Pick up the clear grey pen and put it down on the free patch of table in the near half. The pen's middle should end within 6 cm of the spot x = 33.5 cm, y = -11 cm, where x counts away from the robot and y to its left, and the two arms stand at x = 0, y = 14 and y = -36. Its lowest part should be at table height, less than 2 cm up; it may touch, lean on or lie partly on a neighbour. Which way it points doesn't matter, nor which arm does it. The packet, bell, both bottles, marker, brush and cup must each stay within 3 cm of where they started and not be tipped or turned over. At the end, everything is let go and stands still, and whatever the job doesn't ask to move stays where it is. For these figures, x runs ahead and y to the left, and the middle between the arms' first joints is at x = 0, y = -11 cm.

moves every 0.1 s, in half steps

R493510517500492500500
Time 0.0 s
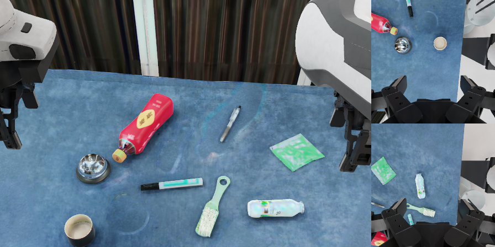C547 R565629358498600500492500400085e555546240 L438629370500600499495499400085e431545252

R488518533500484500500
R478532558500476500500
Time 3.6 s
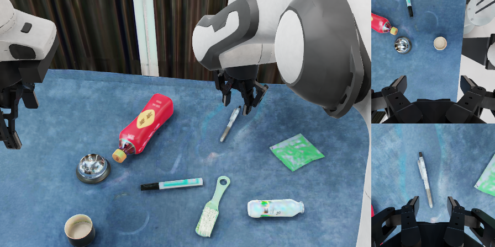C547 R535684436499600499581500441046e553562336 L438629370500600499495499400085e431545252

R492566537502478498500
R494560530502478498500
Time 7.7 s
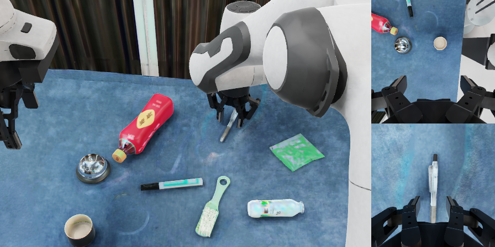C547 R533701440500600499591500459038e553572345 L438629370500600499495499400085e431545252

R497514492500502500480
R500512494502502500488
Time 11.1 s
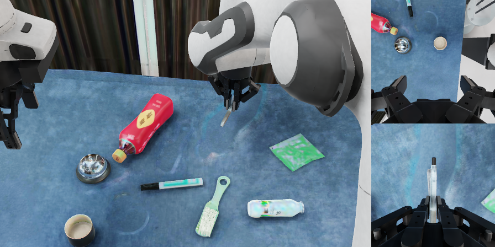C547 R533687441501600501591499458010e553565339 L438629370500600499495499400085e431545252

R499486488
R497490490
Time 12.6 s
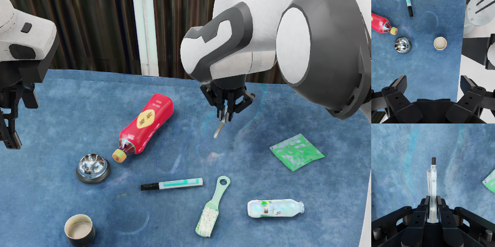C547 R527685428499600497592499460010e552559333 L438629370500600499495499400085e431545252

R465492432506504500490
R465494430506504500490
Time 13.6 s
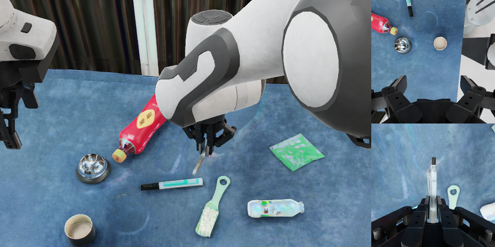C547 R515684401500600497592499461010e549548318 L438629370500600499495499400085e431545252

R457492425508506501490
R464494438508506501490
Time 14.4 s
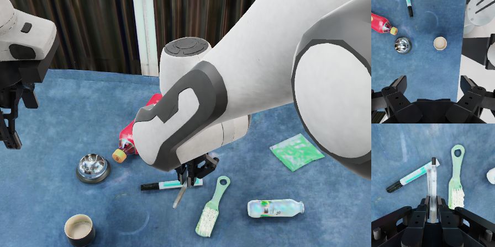C547 R504683380501600497592498461010e547543306 L438629370500600499495499400085e431545252

R453494425508504501490
R460494439506504504490
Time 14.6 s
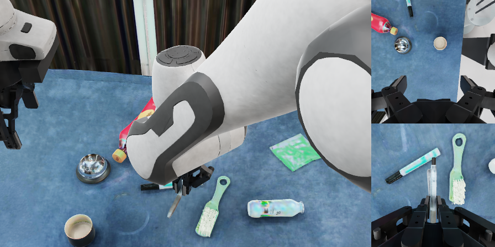C547 R502683374501600497592498461010e546542303 L438629370500600499495499400085e431545252

R460510441506504504490
R462524440506506504490
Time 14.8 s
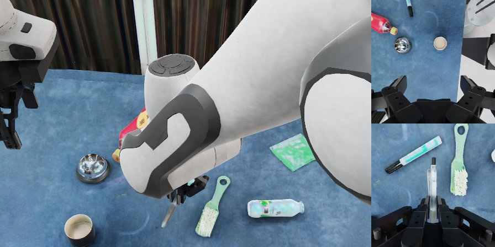C547 R499683369501600497592498461010e546541300 L438629370500600499495499400085e431545252

R460540437506506504490
R462560444506504502490
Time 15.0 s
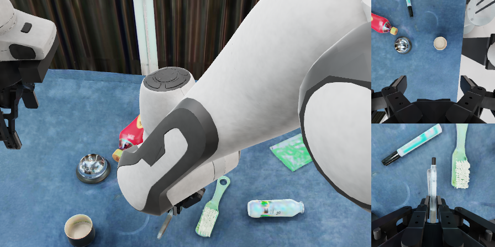C547 R497686364500600498592499460010e545541300 L438629370500600499495499400085e431545252

R465576458506504502490
R473578480504504502490
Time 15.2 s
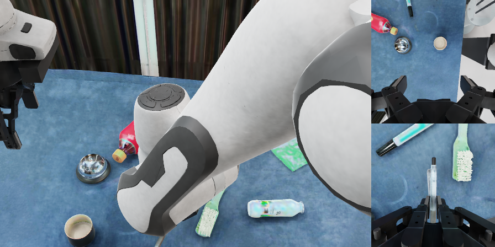C547 R496690360501600499592499460010e544542301 L438629370500600499495499400085e431545252

R478578494
R480568507
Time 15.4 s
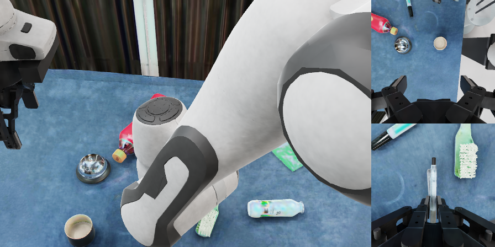C547 R495694358501600498592498460010e543543305 L438629370500600499495499400085e431545252

R483558513
R481544515
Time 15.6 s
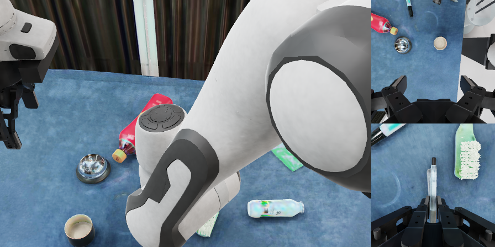C547 R496698358501600498591498460010e542545308 L438629370500600499495499400085e431545252

R479536515
R477528516
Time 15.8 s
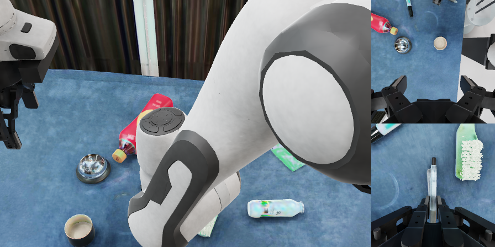C547 R496699358501600498591498459010e541545310 L438629370500600499495499400085e431545252

R477524516
R477520516504500504521
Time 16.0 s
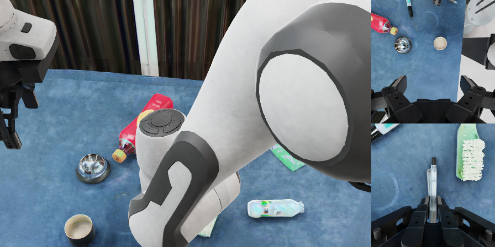C547 R496700358501600498591498459010e541546310 L438629370500600499495499400085e431545252

R479518515504500504521
R479516515504500502520
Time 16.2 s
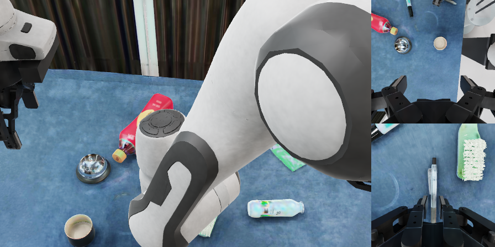C547 R496700358501600498591499460023e541546311 L438629370500600499495499400085e431545252

R481516515504500502512
R481516515
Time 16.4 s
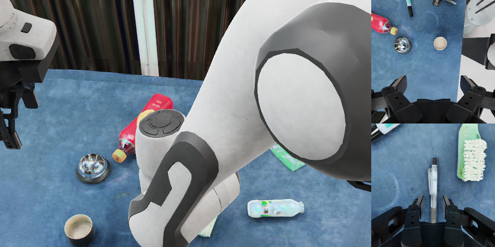C547 R496700358501600498592499460030e541546311 L438629370500600499495499400085e431545252

R481516515
R481516515
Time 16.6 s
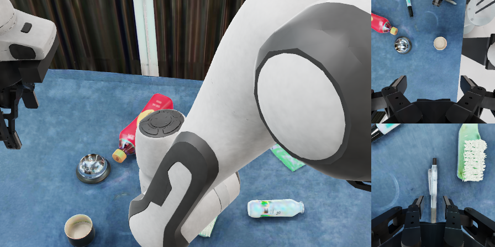C547 R496700358501600498592499460031e541546311 L438629370500600499495499400085e431545252

R481514515
R483514511
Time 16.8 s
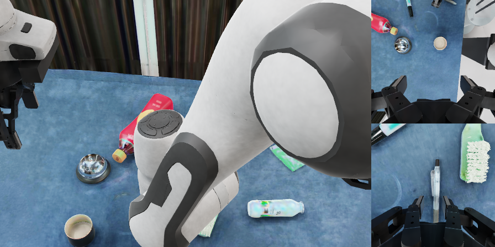C547 R495701359500600499592499460031e540547312 L438629370500600499495499400085e431545252

R486512507
R492508505
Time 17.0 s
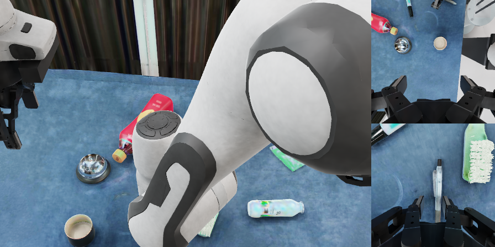C547 R494702359500600499592499460031e540547313 L438629370500600499495499400085e431545252

R494504504
R494492504
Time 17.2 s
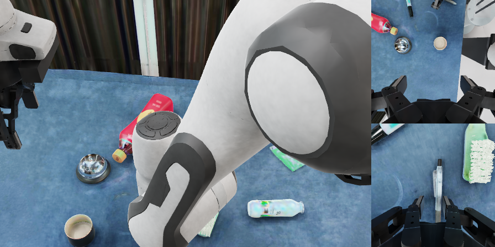C547 R494702359500600499592499460031e539547313 L438629370500600499495499400085e431545252

R494482504
R494452504
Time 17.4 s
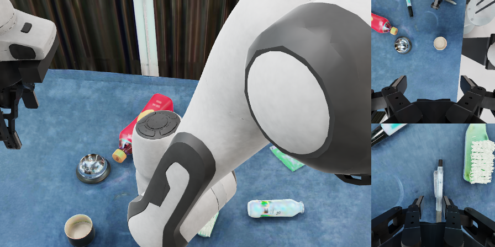C547 R493701360500600499591500460031e540547312 L438629370500600499495499400085e431545252

R496424502
R500384500
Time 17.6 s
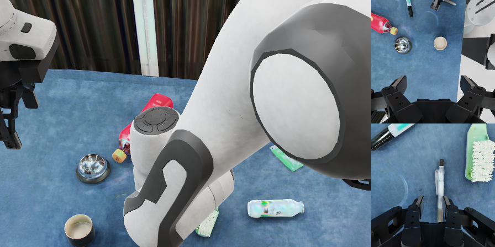C547 R492698360499600499591500459031e540546310 L438629370500600499495499400085e431545252

R508352499
R514336497502498498540
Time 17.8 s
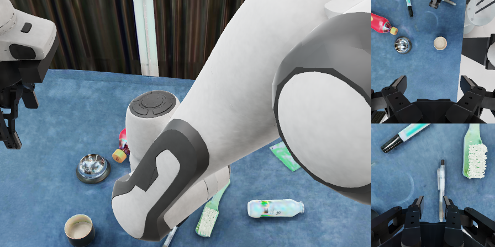C547 R491689361499600499591500458033e543542302 L438629370500600499495499400085e431545252

R518332495502498498540
R517376489502498498540
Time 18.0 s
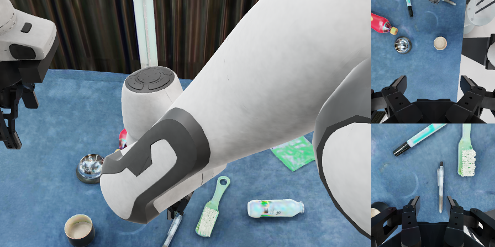C547 R491678362499600500591501458047e546539292 L438629370500600499495499400085e431545252

R517424487500498500540
R515466485498498500534
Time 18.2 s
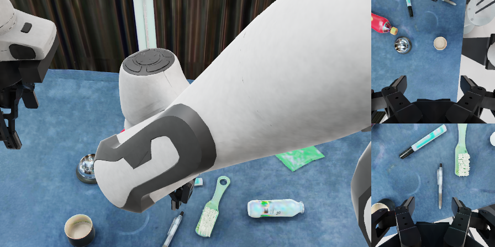C547 R492671362499600502591501458064e548538286 L438629370500600499495499400085e431545252

R515494483496498500525
R513502483496498500517
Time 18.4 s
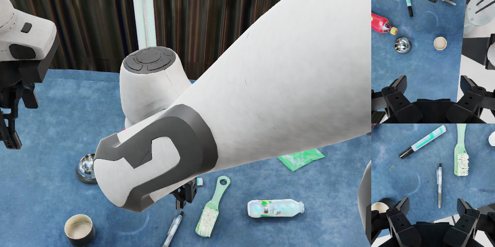C547 R492671362499600502591501458080e548538285 L438629370500600499495499400085e431545252

R511502483496498500509
R509500487
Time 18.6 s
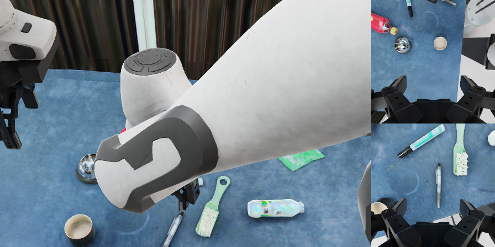C547 R492671361500600501591501459085e548538285 L438629370500600499495499400085e431545252

R507498487
R507498489
R507498489
R507498489
R507498489
R507498489
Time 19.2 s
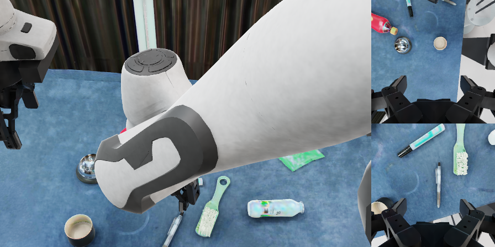C547 R492671361499600501591501459085e548538285 L438629370500600499495499400085e431545252

R507496489
R508496493
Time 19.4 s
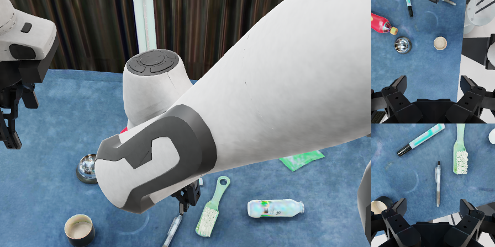C547 R493672360499600500591501459085e548538285 L438629370500600499495499400085e431545252

R508494495
R506494496
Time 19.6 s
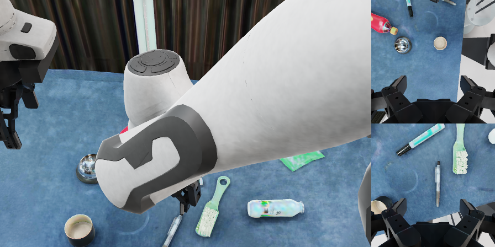C547 R493672360499600500591501459085e548538285 L438629370500600499495499400085e431545252

R506494496
R504494496
R504492496
R504492498
R504494498
R504494498
R504494498
R504494498
R504494498
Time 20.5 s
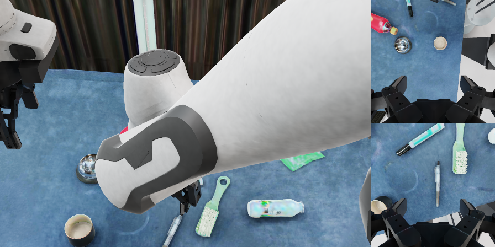C547 R493671360499600500591501459085e548538284 L438629370500600499495499400085e431545252

R504494498
R504496498
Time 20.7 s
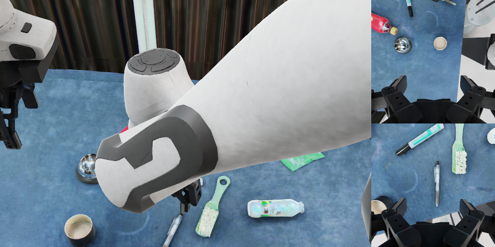C547 R493671360499600500591501459085e548538284 L438629370500600499495499400085e431545252

R502498498
hold
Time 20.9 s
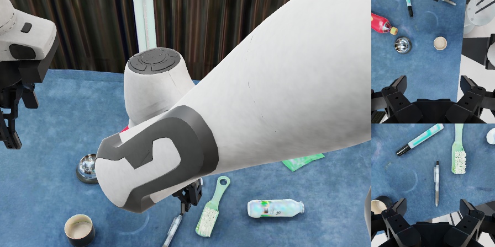C547 R493671360499600500591501459085e548538283 L438629370500600499495499400085e431545252

hold
hold
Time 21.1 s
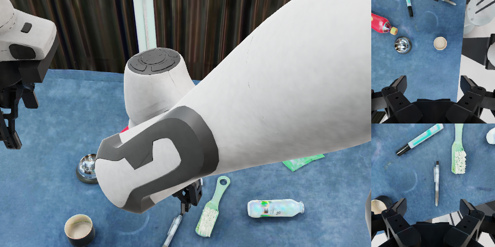C547 R493671360499600500591501459085e548538283 L438629370500600499495499400085e431545252

hold
hold
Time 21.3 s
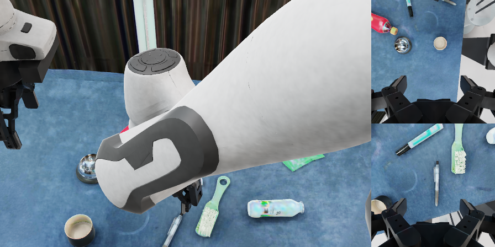C547 R493671360499600500591501459085e548538283 L438629370500600499495499400085e431545252

hold
hold
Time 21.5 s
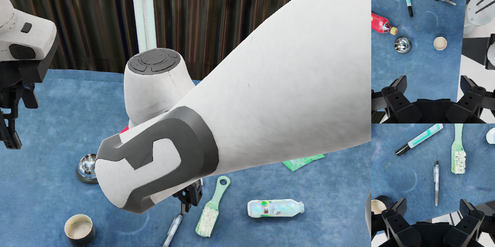C547 R493671360499600500591501459085e548538283 L438629370500600499495499400085e431545252

done
